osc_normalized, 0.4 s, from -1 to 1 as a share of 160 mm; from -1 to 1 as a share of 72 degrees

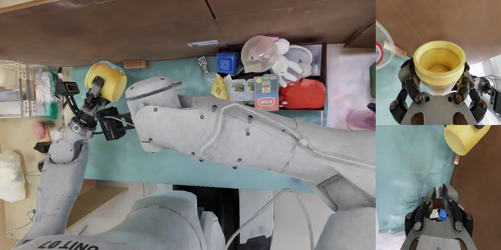R 320 37 222, 13 42 -90, 94 23 25, 15. L 381 195 166, 84 -54 -3, -6 -16 98, 95. Camera 294 -199 788, -7 25 -97, -2 -97 -25

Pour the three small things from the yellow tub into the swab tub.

[0.002, 0.003, -0.002, 0.000, 0.000, 0.000, 1.00, -0.159, -0.374, -0.304, 0.480, -0.269, -0.029, 0.09]
